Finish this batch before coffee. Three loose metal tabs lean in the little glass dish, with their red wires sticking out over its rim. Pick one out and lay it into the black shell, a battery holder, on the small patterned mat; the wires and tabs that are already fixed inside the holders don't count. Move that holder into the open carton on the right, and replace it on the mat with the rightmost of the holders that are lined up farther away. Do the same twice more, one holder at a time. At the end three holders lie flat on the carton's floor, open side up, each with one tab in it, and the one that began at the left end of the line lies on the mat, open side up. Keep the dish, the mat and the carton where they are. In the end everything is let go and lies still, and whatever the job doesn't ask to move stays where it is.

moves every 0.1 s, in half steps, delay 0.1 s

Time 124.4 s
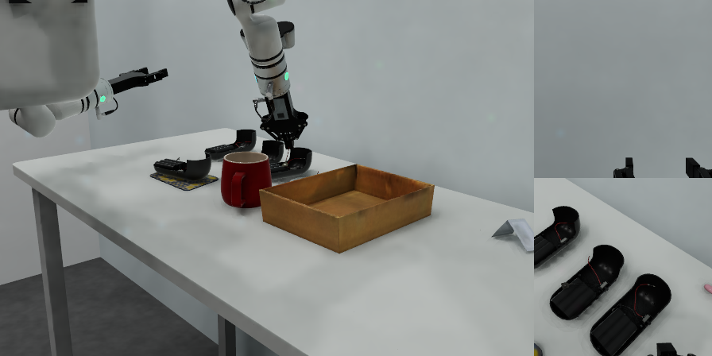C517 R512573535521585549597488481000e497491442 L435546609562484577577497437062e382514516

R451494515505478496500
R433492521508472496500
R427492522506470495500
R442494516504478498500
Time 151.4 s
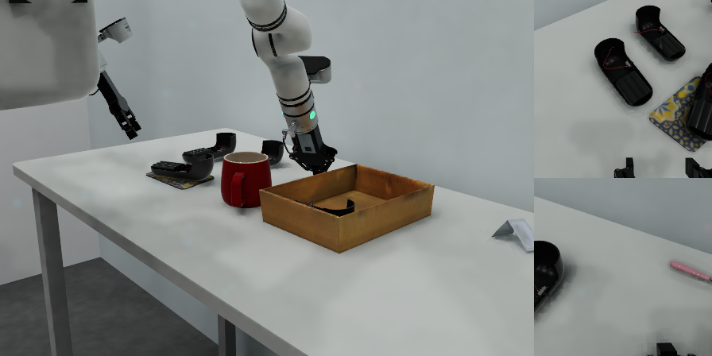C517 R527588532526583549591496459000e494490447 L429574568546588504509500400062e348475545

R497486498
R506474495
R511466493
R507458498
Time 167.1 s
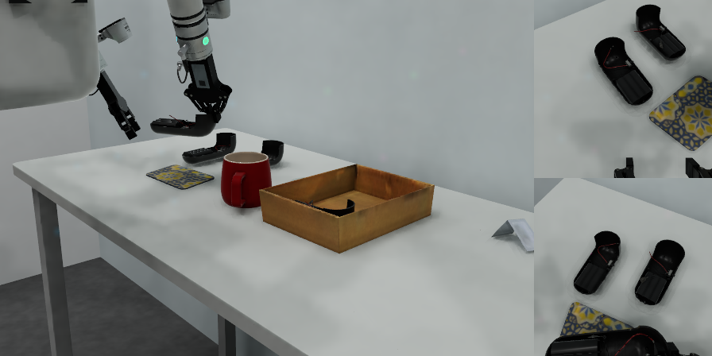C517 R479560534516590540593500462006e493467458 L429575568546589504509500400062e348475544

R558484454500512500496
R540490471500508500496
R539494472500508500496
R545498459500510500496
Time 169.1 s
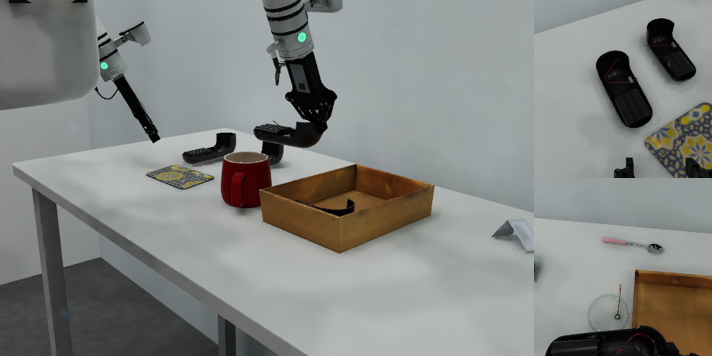C517 R525557495529591531573500432006e520460424 L442576565545589512525500403062e356482545

R559502450500512500496 L548500484501490498500
R540500465499508502496 L535500487501494498500
R537504465499510502496 L535502487500494500500
R546506460502512501496e506506459 L539504489500490500500
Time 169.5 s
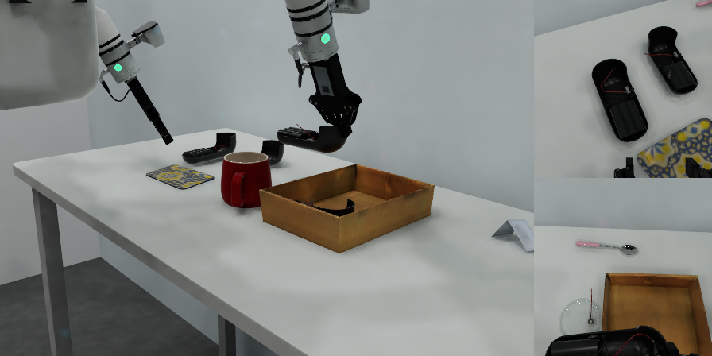C517 R534557487530591529569500427006e522459416 L448576563544589515532500405062e361487545

R558510449500514500496e506508454 L548502484500490497500e539540485
R540508465500510500496 L534502486498494499500e525532487
R527530478 L532504485498492499500
R521552483 L538506487500488500500
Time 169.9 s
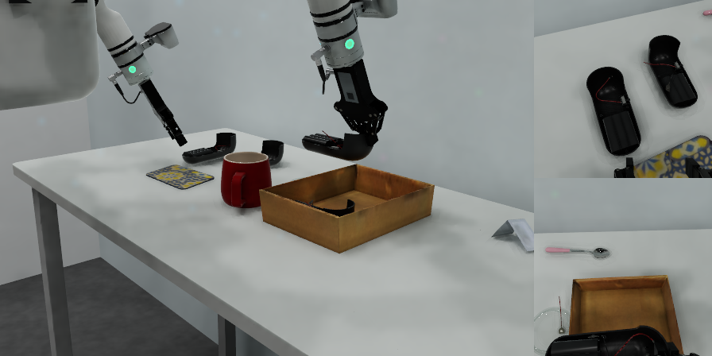C517 R543559480533591527564500423006e522461410 L455577561543589518539500408062e368493543

R524570473 L549504482500490500500
R508544486 L535502487
R498546496 L541502486501492498500
R495560506 L550506488501484498500
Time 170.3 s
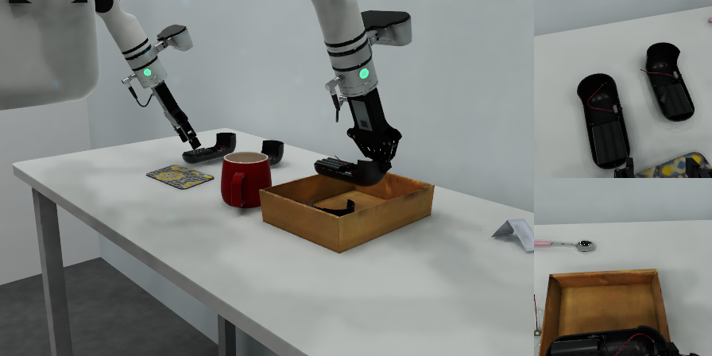C517 R547569477533590527563500423006e521466409 L461578560541589522546500411062e376496541

R492556501 L548502481500490497500
R489538504 L546504480498490499500
R494530505 L542506485500488500500
R493530499 L548504481500490500500
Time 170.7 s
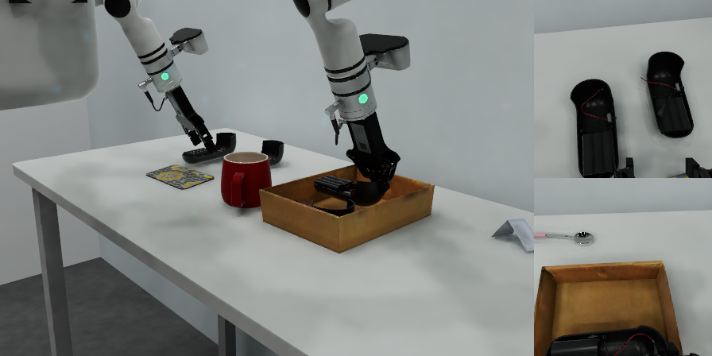C517 R547578477533591527563500423006e520472410 L470579557539588525554500416062e384500538

R490518503 L530502488
R492512504 L525502491500496500500e525512481
R495510504e494518495 L523502493500494500500e525512481
R496512502e494518495 L523504487
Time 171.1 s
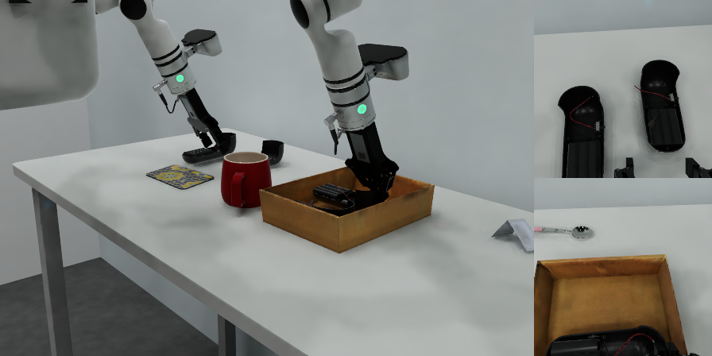C517 R547581477533591527564500423006e519474410 L475580556538589527558500418062e391501535

R494512498 L521502489500496500500
R496510499 L518500493
R495508504 L519500492500496497500
R495508504 L518502493
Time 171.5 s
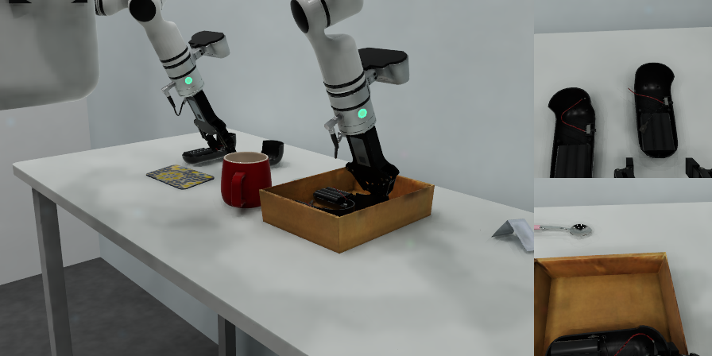C517 R547582477533591527563500423006e519476410 L478581555537588528560500420062e395502533

R493508502 L515502494500496500500
R494506501500500500514 L512498494
R494504501502500501512 L507498498
R494502501500498503509
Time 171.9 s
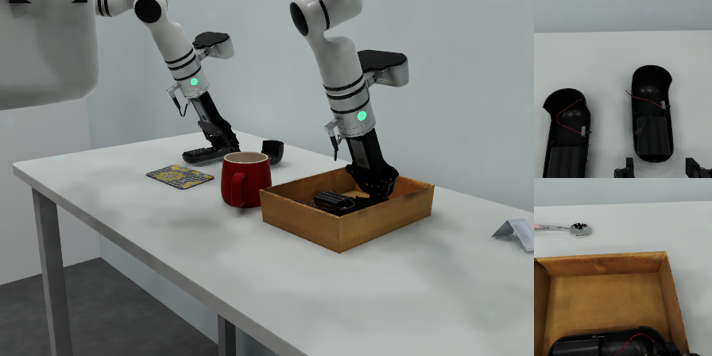C517 R547583477533591527563500422016e519477410 L480581554537588529562500421062e397502532

R495502504
L502498497
L502498497
hold
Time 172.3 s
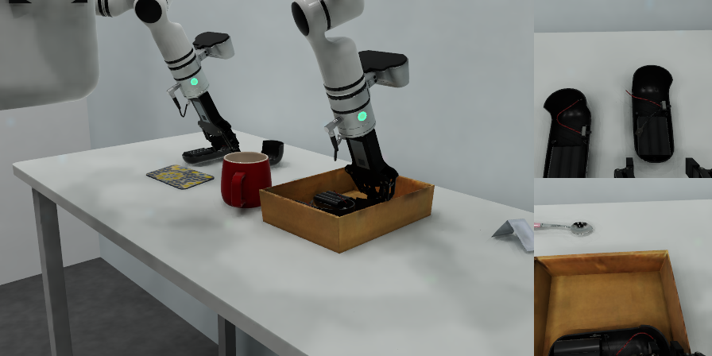C517 R547583477532591527564501423016e519477410 L480581554537588529562500421062e397502532

hold
hold
hold
hold
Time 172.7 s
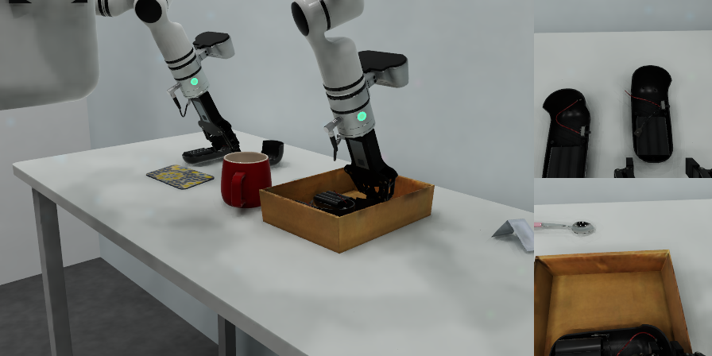C517 R546583477531591527564501423016e519476410 L480581554537588529562500421062e398502532

hold
R500484500 L508518506
R500468500 L516534512
R501444506500502497500 L521536516
R498430509499502494500 L526528515
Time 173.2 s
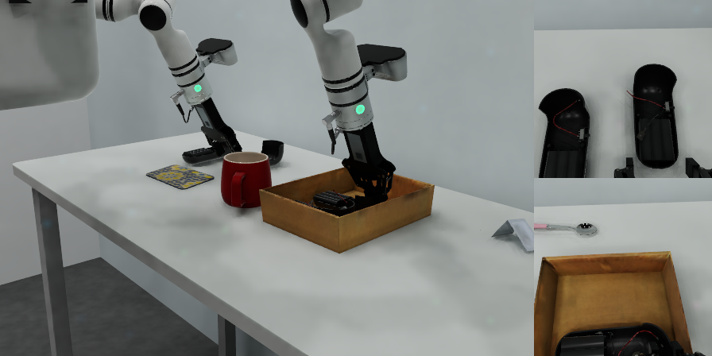C517 R545578477531591527563501423016e520474410 L482586556536588529562500421062e400502531

R498444509 L521518509
R489468524498498496494 L518512506
R471480544498500496494 L517510508
R458484561500498497500 L515508509
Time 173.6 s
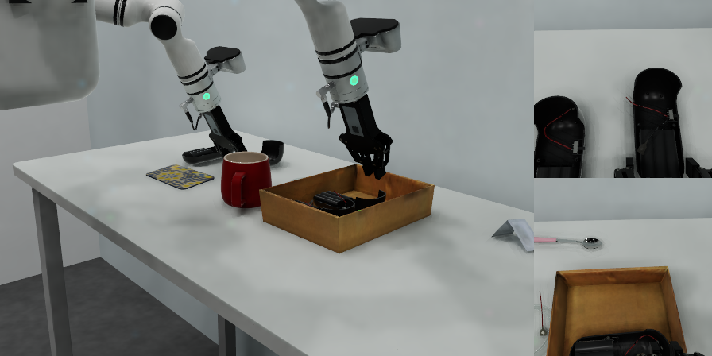C517 R542570482534590526563498422011e520470414 L486589559536588529562500421062e405501529

R456492560498496496500 L514506505
R457498558499498494500 L512506504
R456500560499498494500 L511506506e512486507
R454506556498498496500 L508502503e508486509
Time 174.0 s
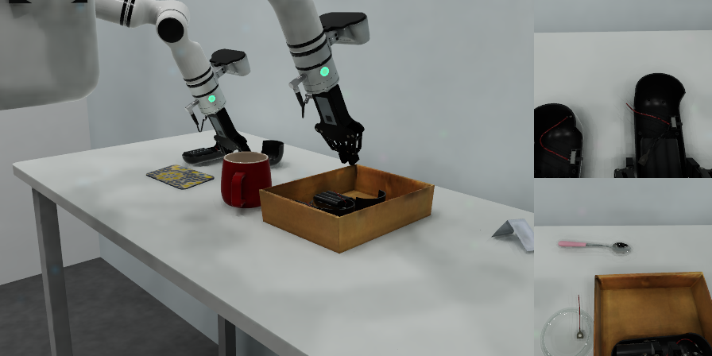C517 R534569494536590526564496423011e517472426 L488591559537589529562500421062e408500529

R452510559498498496500 L504496505
R452512556498498496500 L499498504
R450514555498496496500
R452516552498498496500 L498502503
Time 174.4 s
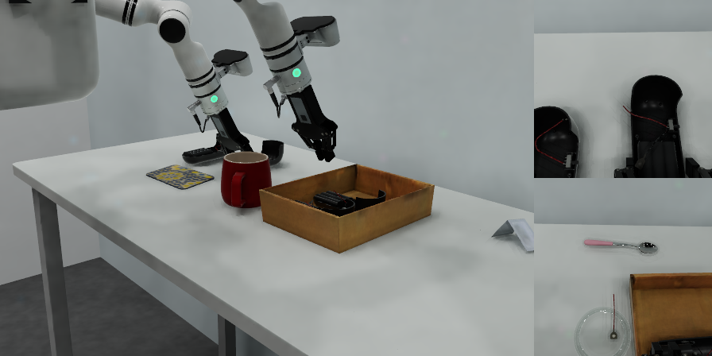C517 R525571505539589525564493424011e510476438 L489590560537588529562500421062e409498529

R453516547498498496500 L498502503
R468510531
R485504513 L499500502500502500478
L499500502500502500478
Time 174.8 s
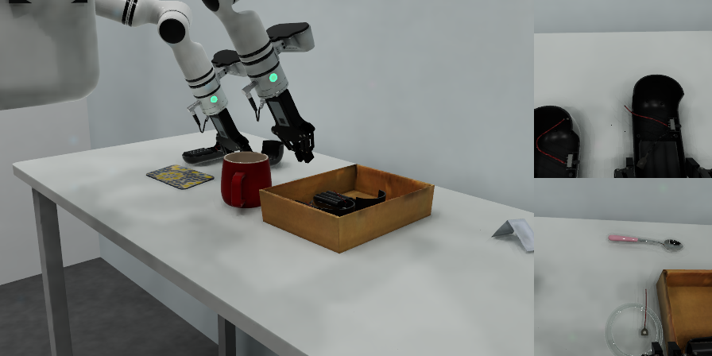C517 R519574511540588524565492425011e503478445 L489590560537588529561500421056e408498530

L499500502500500500485
L500500500500500500485
L500500500500500500485
L500486500
L500472500
L500478503
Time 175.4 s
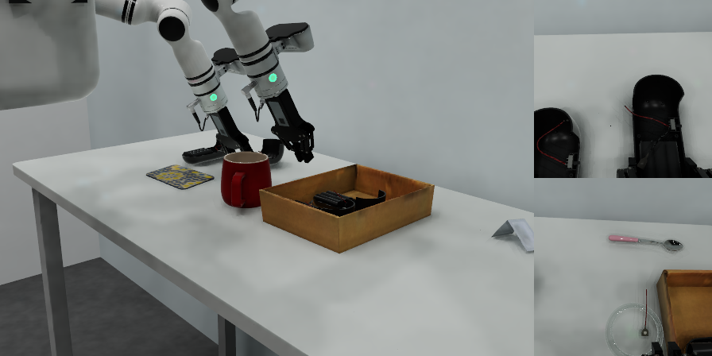C517 R519573511540588524565491424011e503478446 L489587560537588528561500421056e408498531

L498482503e495488516
L497480500e494486518
L502476504
L501478506
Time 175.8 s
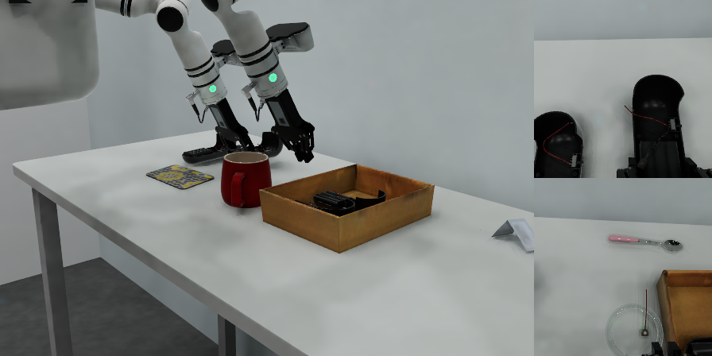C517 R519573511540588524565491424011e503478446 L489584560537588529561500421056e407496533

L500482503
L502482501
L502482501
L502484501
